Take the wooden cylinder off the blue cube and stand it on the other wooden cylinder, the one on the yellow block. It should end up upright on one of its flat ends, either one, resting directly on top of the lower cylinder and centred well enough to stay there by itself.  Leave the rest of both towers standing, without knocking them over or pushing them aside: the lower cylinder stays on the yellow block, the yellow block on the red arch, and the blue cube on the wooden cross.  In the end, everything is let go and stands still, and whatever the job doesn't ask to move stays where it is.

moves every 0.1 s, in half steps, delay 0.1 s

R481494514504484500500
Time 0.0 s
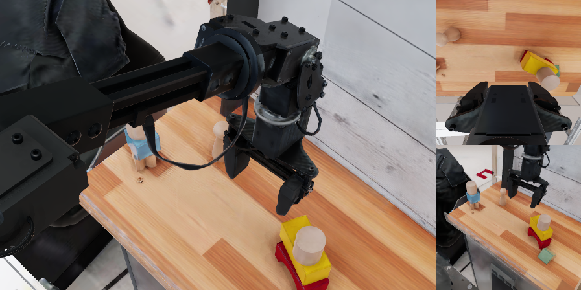C555 R509628325493599485426504567056

R465492526506466499500
R448490540508464497500
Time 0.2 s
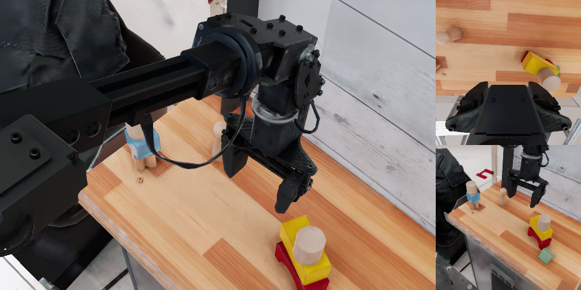C555 R508628327493599486422504563056

R443490546508468497500
R444492542506470497500
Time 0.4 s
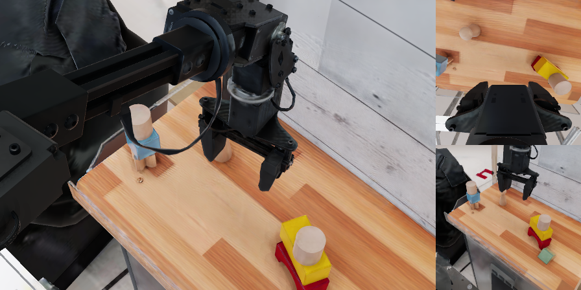C555 R503626332496599489416502554056

R442496541506470497500
R440498545508470499500
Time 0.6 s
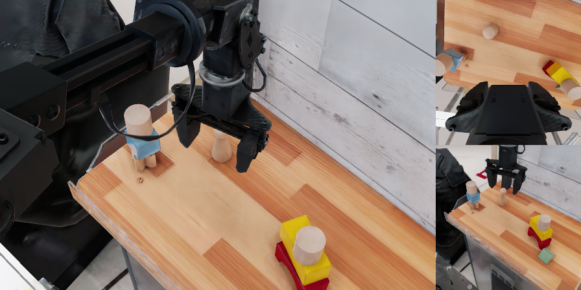C555 R497626336497599490411502546056

R444498542508470499500
R446502542506470497500
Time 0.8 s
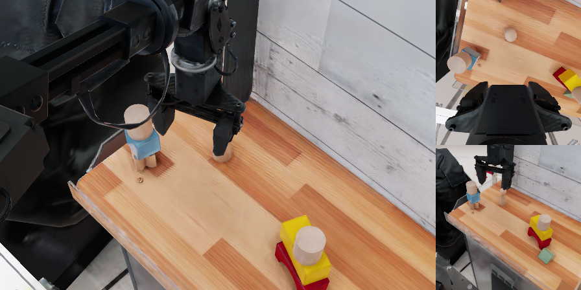C555 R491626340497600492407501538056

R448506540506472497500
R454506537506476497500
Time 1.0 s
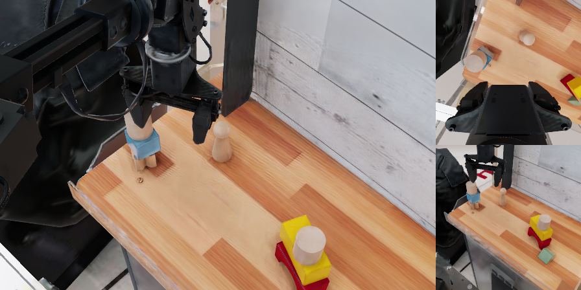C555 R485625343498600493404500529056

R465504530506480497500
R474510523506478499500
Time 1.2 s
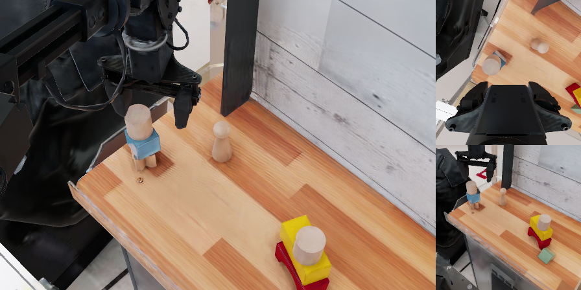C555 R481625346499600496403500522056

R480518518504478500500
R484518516504480498500
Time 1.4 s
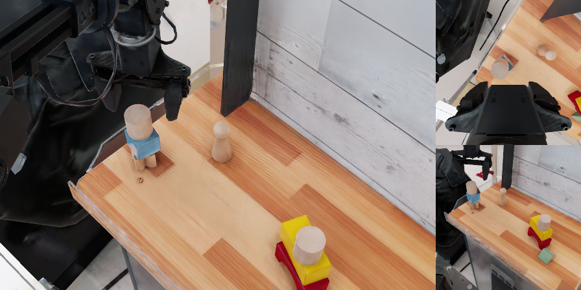C555 R479625349499600498401500516056

R487516511502482498500
R489512509502486498500
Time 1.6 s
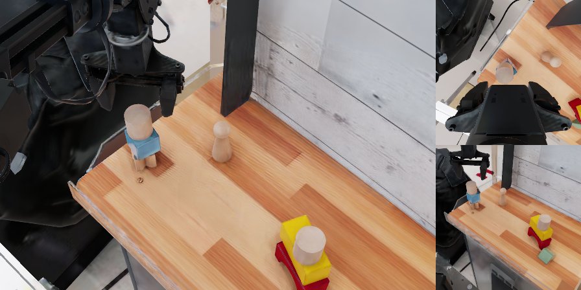C555 R477627350500600500401500510056

R495516507502490498500
R496520502500490498500
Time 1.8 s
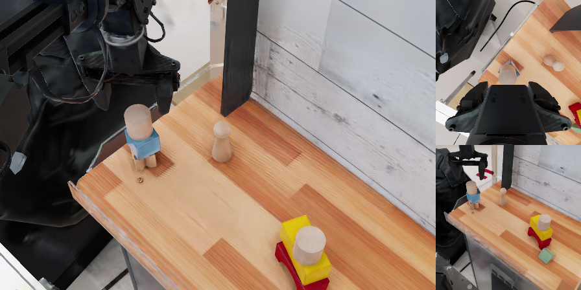C555 R476627351500600501400500507056

R498520500500492500500
R498516500500492500500
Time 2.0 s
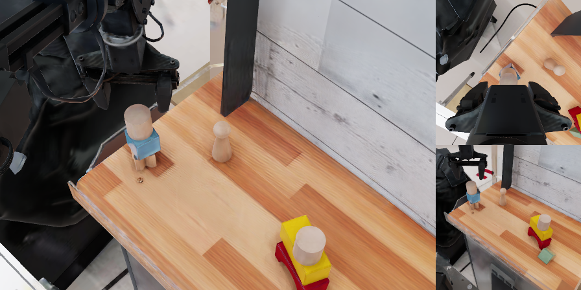C555 R476628352500600502400500506056

R500512498
R502510498
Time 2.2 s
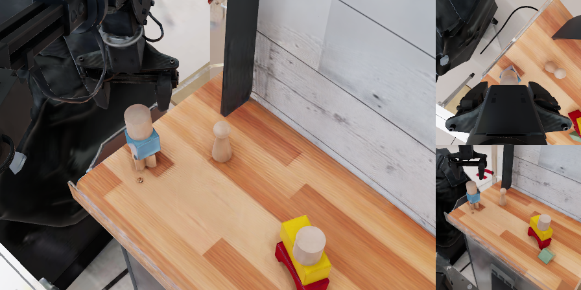C555 R476628353500600503400500504056

R500510498
R500508498
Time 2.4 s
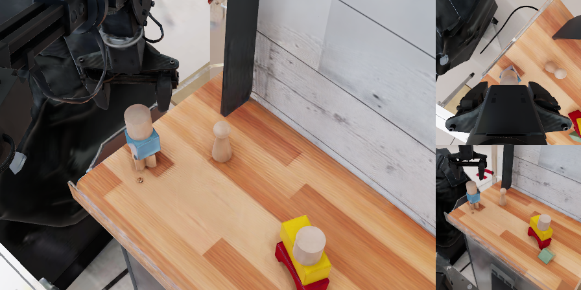C555 R476628353500600503400500503056

R502508498
R500506498
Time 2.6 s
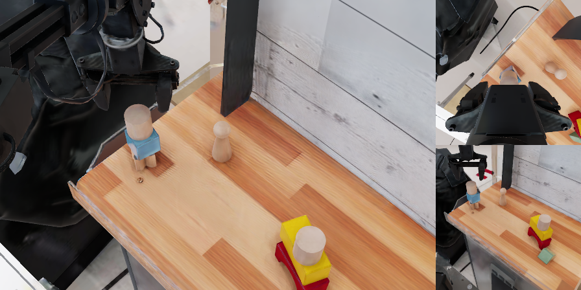C555 R476629353500600503400500503056

hold
hold
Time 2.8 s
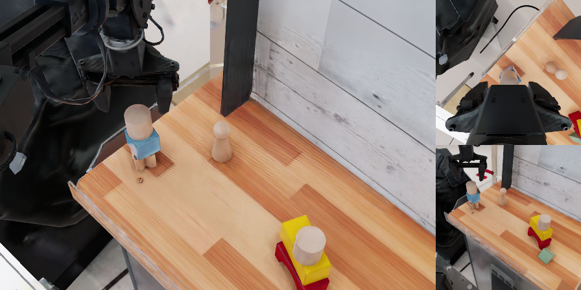C555 R476629353500600503400500503056

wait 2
R506512497500500498494
R508522495500500498494
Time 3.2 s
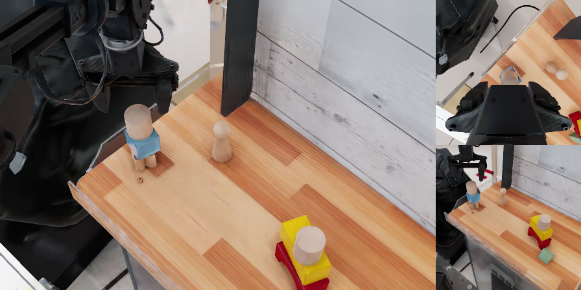C555 R476630353500600503400500502055

R507524493498500500492
R506514495498500500495
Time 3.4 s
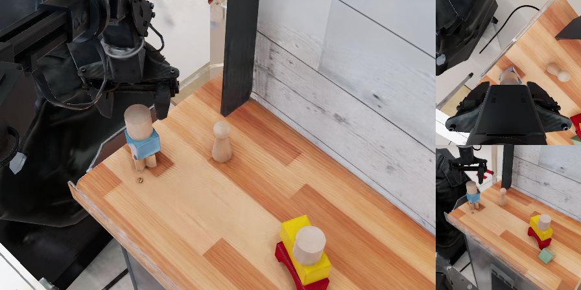C555 R476632352500600503400500502050

R506510497
R504514500
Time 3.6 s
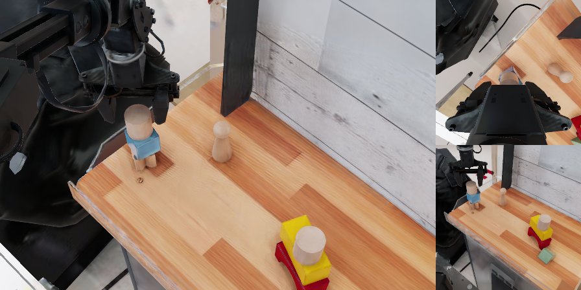C555 R476634352500600502400500501047

R506516497
R504514498
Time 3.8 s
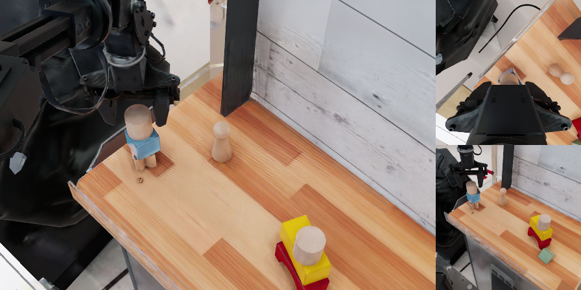C555 R476635352500600503400500501047

R504514498
R504512498
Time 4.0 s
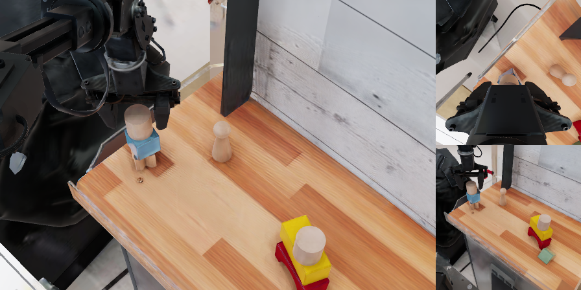C555 R476636352500600502400500501047

R504506498500502500494
R504502500500502500494
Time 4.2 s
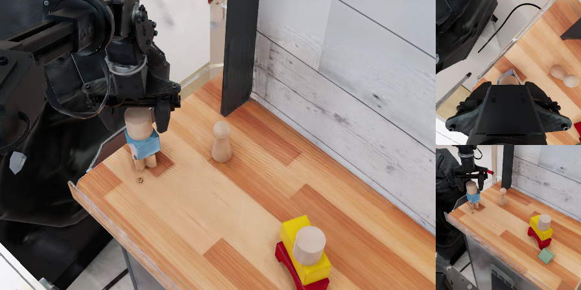C555 R476637352500600502400500501047

R504500500500500500488
R504500500500500500488
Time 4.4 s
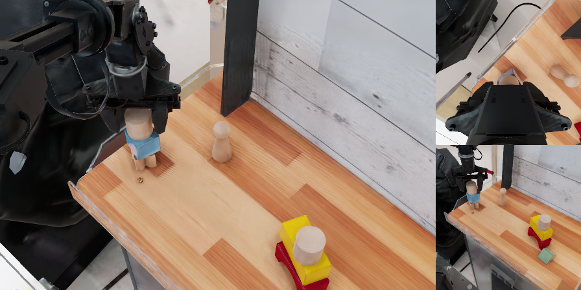C555 R476638352500600502400500500040

R504500500500502500488
R504500500500502500488
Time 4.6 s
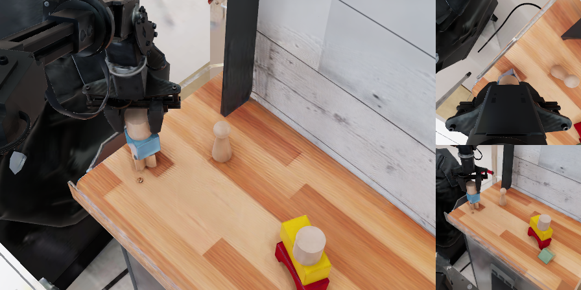C555 R476638352500600502400500500030

R502500500500502500488
R502498502500502500494
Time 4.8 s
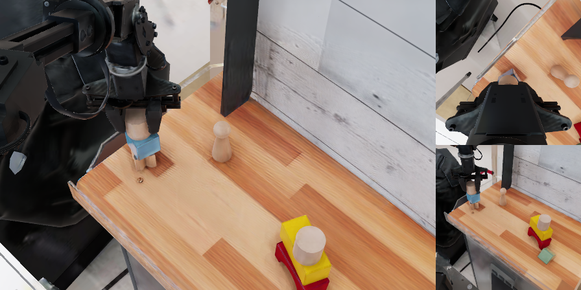C555 R476638352500600502400500500028

R502500500500502500494
R502500500500500500494
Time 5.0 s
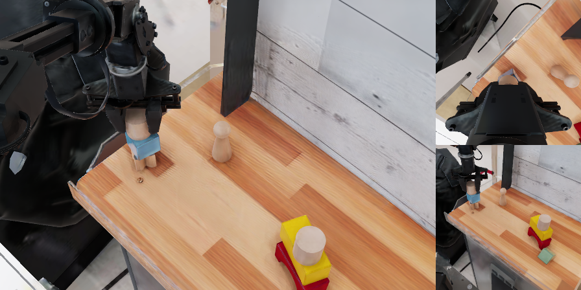C555 R476638352500600502400500500028

R502500500500500500504
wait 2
R504474498500508500500
R507446493500518500500
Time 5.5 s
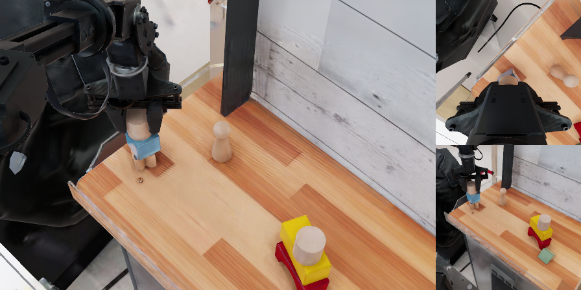C555 R476638352500600502400500500028

R533432472500520500500
R556426456504520500500
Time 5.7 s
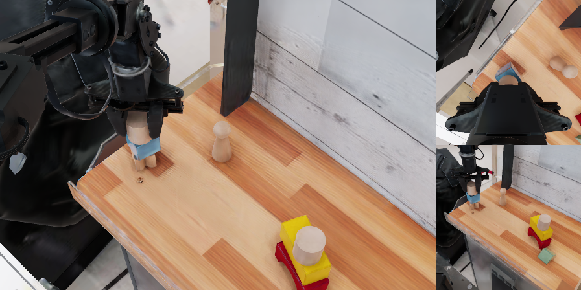C555 R477635349499600498400499507028

R563442453504520500500
R559460451504518500500
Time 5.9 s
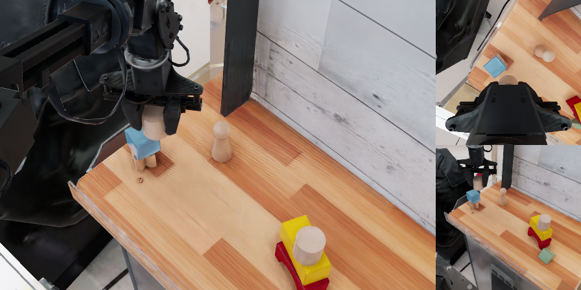C555 R484628345499600501401499516028

R553472454502514500500
R553478450500514500500
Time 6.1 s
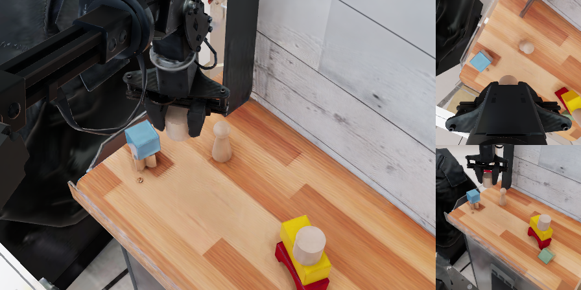C555 R490625342500600503402500521028

R553482448500516500500
R551484448500516500500
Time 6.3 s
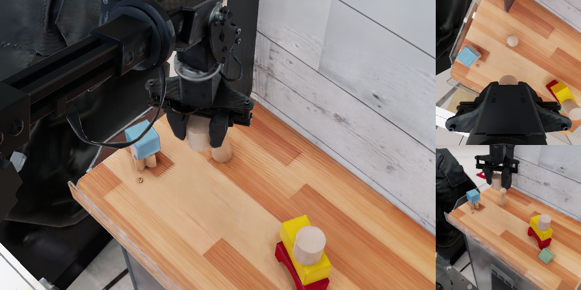C555 R494624339500600503403500524028

R551488448498514500500
R553490448498514500500
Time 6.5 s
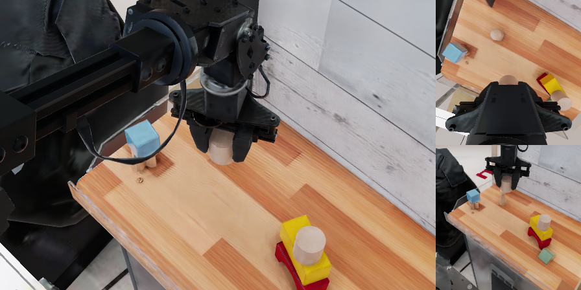C555 R501623333500600503405500531028

R553492448498516500500
R553494448500516500500
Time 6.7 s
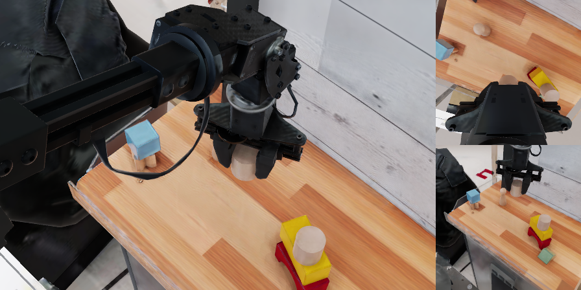C555 R507622328500600503407499536028

R549498450500512500500
R544500457498512500500
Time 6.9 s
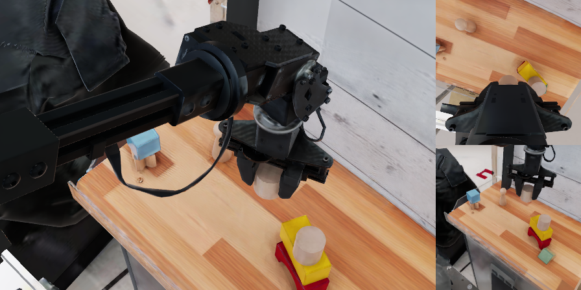C555 R512622323500600503408499540028

R533500468498510500500
R526502477500508498500
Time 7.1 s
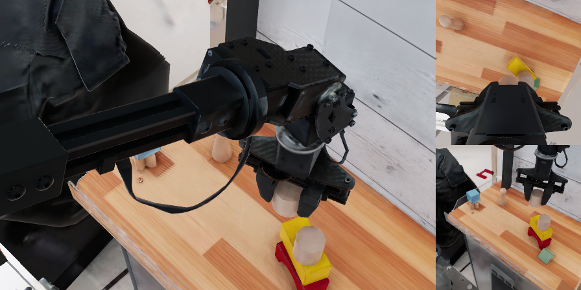C555 R515622319501600503410499544028

R522506481500510498500
R518506484498508500500
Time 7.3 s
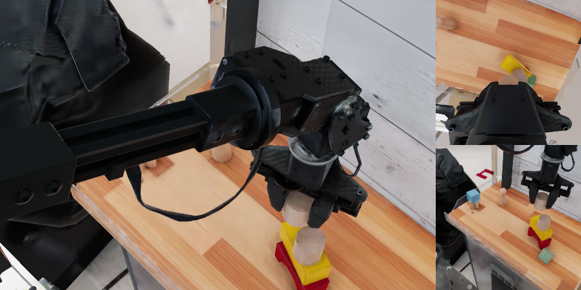C555 R517623316500600502412499547028

R515506488498506500500
R515504490500506498500
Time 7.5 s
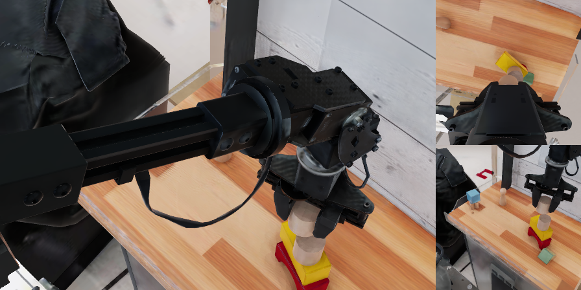C555 R519624315499600501413499550028

R511500495
R508504497
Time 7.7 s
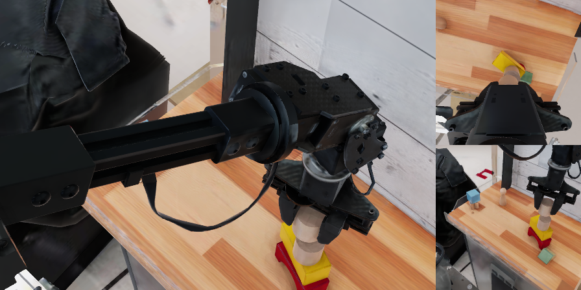C555 R520624314499600501414499551028

R506508499
R506512497500502498500
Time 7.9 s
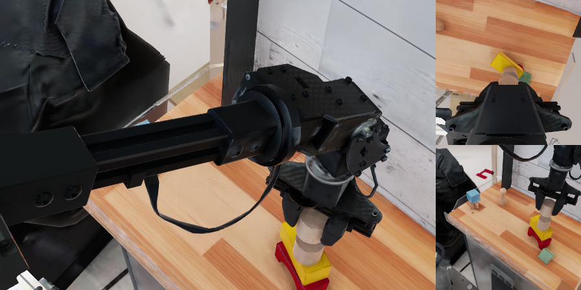C555 R520625314500600502414499552028

R504508498
hold
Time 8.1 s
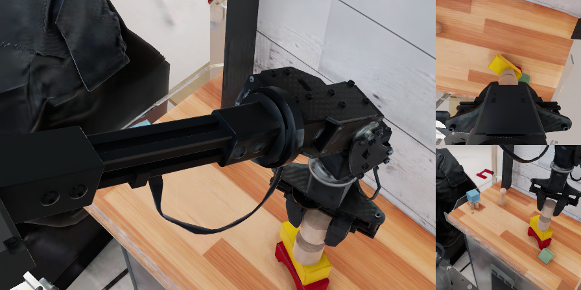C555 R521626314501600502415500552028

hold
hold
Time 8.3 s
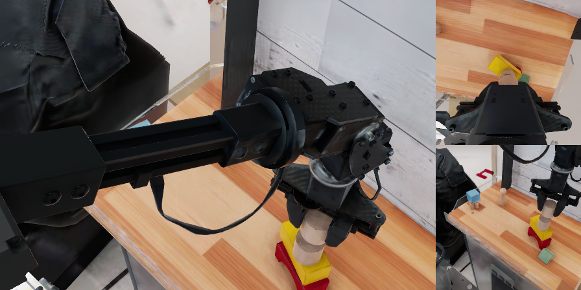C555 R521626314501600502415500552028

hold
R498504502
R494510505
R490512505
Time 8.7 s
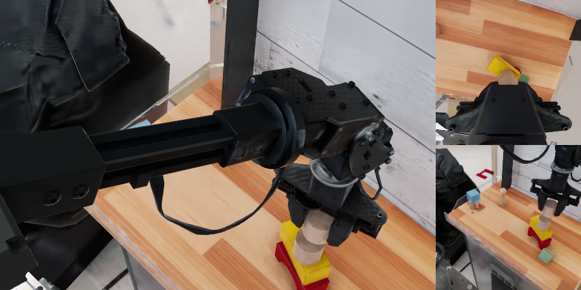C555 R522626314502600503415500552028

R490514503
R492514503
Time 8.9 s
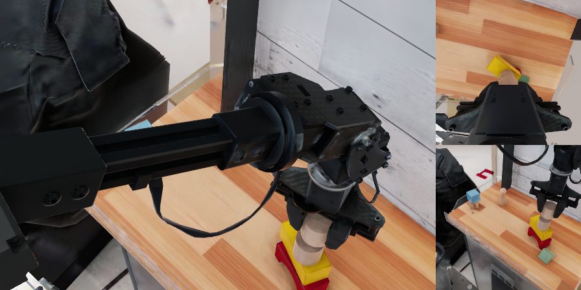C555 R522627314502600503415501552028

R494512503
R494508503
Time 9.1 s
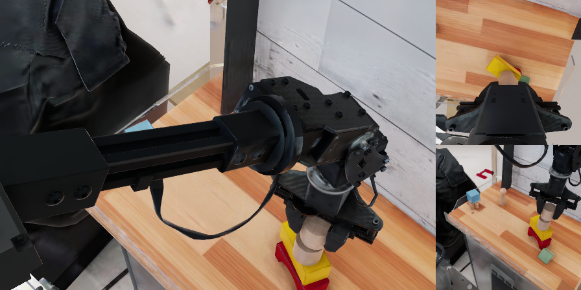C555 R521628314502600503415501552028

R496504502
R496502502
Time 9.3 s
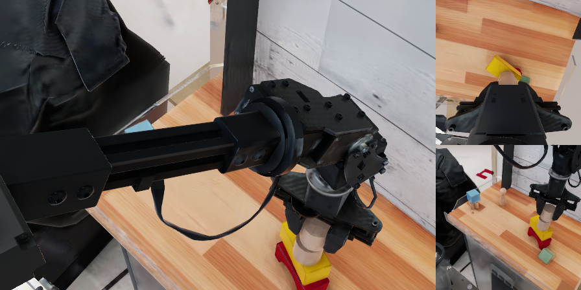C555 R521629314502600503415501552028

R494502503
R496502502
R496502502
hold
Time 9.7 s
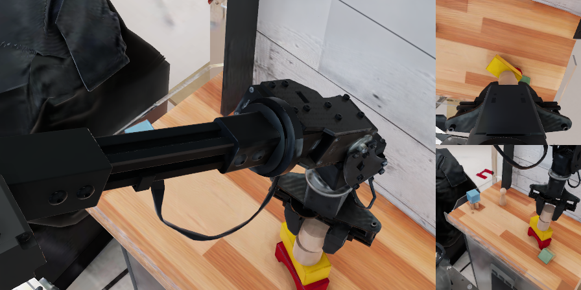C555 R521629314502600502415500552028

hold
hold
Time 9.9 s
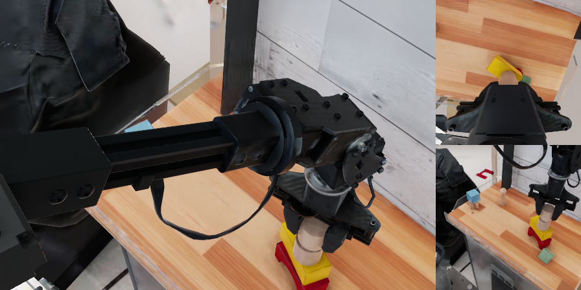C555 R521629314502600502415500552028

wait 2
R500500500500500500514
R500500500500500500514
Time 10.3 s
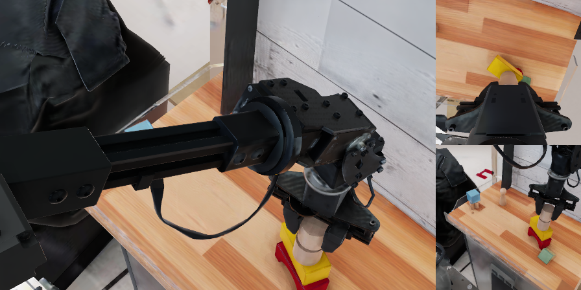C555 R521629314502600502415500552030

R500500500500500500509
hold
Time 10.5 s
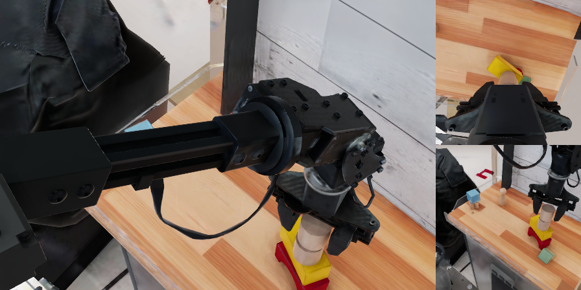C555 R521629314502600502415500552040

hold
hold
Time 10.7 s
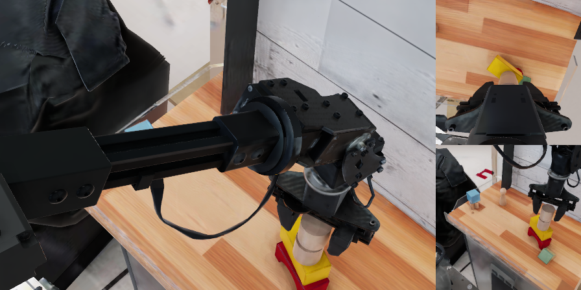C555 R521629314502600502415500552041

hold
R498482498500500500515
R498464498500500500515
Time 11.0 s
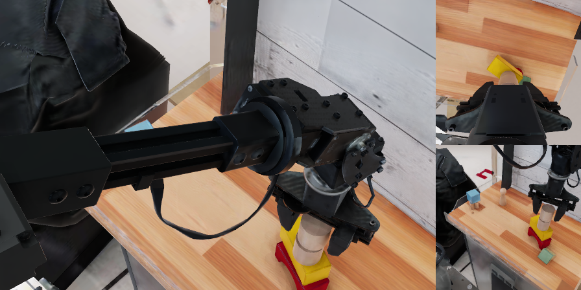C555 R521629314502600502415500552044

R496446498500500500508
R491436495
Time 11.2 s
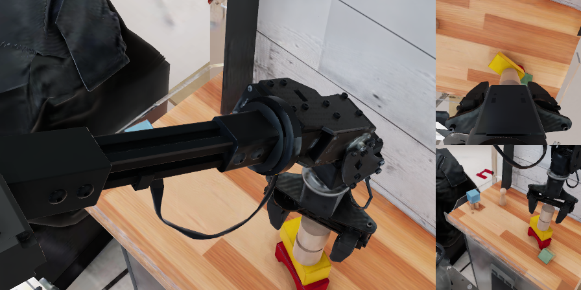C555 R520628313499600500415499552054

R487430491
R478434486
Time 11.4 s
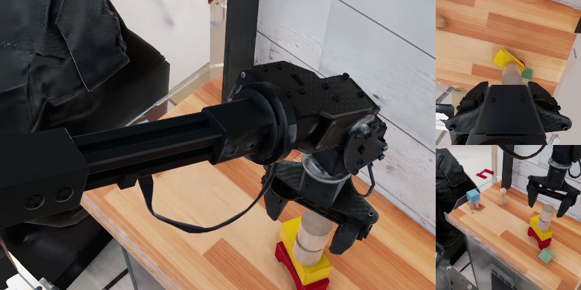C555 R518622313498600500415498552055

R485458492
R496478498
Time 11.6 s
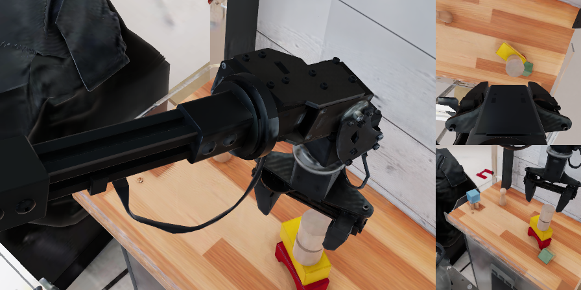C555 R516617311499600501415498552055

R500490500
R500492500
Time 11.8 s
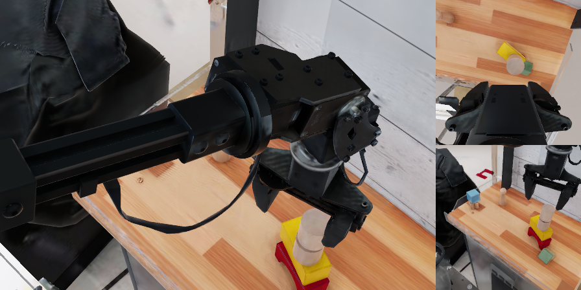C555 R516616311499600501415499552055

R500490500
R500492500
R500492500
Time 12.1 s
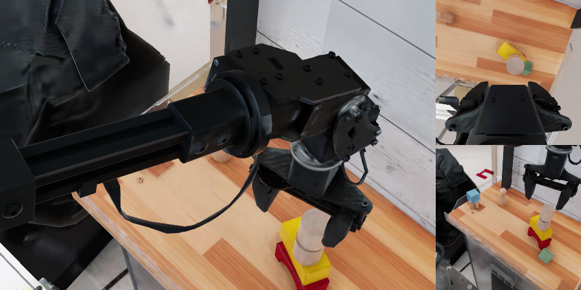C555 R516616311499600501415499552055

R500494500
hold
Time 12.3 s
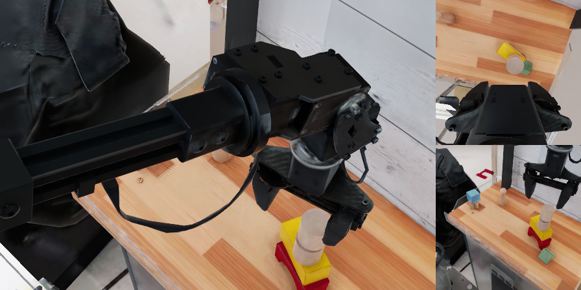C555 R516615311499600501415499552055

hold
hold
